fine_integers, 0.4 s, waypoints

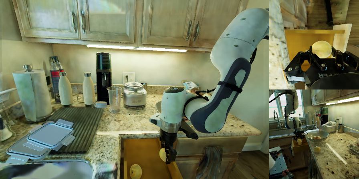R 391 357 -31, -2 -3 -100, -95 31 1, 61. Camera 89 679 439, 86 -39 -32, -40 -92 5
39138,35749,-3099,18262,-25147,262,6106

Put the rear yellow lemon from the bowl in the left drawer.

39304,35161,-12602,18456,-25432,-41,2169
